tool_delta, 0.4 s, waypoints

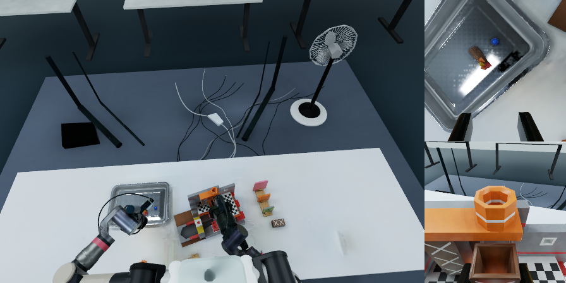R 4 1247 489, -31 37 87, 94 1 34, 36. L -390 1257 414, -3 94 35, 76 25 -61, 46. Camera 1426, -1 82 57, 100 2 0

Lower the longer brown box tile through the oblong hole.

R501500504500500500464 L500500500500500500501
